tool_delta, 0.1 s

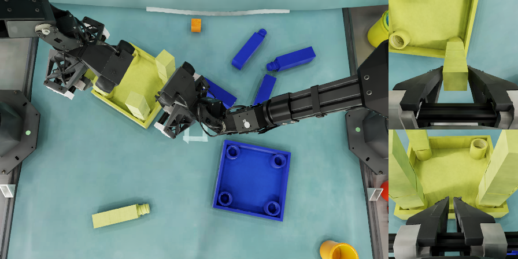R -73 627 217, -70 55 46, 55 0 84, 4. L -214 551 241, -1 100 1, -42 0 -91, 30. Camera 668, 1 98 21, 100 -1 0

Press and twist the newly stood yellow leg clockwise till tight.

R488502502499497499501 L495506510497499517489
